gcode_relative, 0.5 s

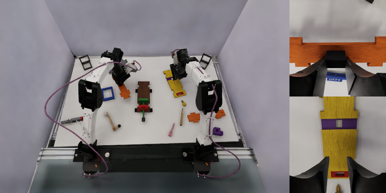R 485 -212 83, 45 13 -88, 29 -96 1, 35. L 450 168 84, 12 -26 -96, -91 -42 0, 34. Camera -184 -1 961, 51 1 -86, 0 -100 -1

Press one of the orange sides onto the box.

T1 G91 G1 X0.0 Y0.0 Z0.0 A0.0 B0.0 C0.0 S35.6
T2 G91 G1 X0.6 Y-2.6 Z-14.0 A-0.1 B0.1 C0.4 S0.0
